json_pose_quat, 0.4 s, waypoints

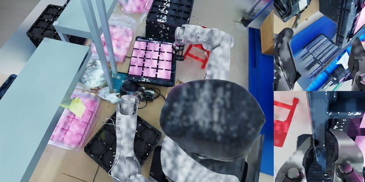R 291 -737 139, 6 -22 -97, 96 29 -1, 12. L 360 -274 172, -6 -75 -66, 21 -66 72, 53. Camera 185 172 1146, 20 -40 -89, -89 -45 0
{"right": {"position": [0.291, -0.737, 0.139], "rotation": [0.091, 0.592, 0.798, -0.072], "gripper": 0.012}, "left": {"position": [0.360, -0.274, 0.172], "rotation": [0.404, 0.908, 0.084, -0.068], "gripper": 0.053}}

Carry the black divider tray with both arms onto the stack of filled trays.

{"right": {"position": [0.296, -0.765, 0.139], "rotation": [0.095, 0.592, 0.797, -0.075], "gripper": 0.000}, "left": {"position": [0.360, -0.273, 0.171], "rotation": [0.403, 0.909, 0.083, -0.067], "gripper": 0.054}}
